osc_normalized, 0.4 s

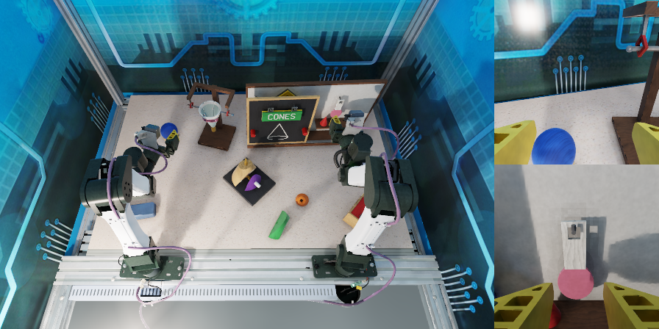R 472 -339 182, 100 3 -1, 3 -100 0, 37. L 446 298 157, 96 -29 1, -29 -96 -1, 72. Camera -158 -4 961, 50 0 -87, -1 -100 -1

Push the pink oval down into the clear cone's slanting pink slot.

[0.152, 0.019, 0.035, -0.003, -0.024, 0.005, 0.20, 0.000, 0.000, 0.000, 0.000, 0.000, 0.000, -0.54]
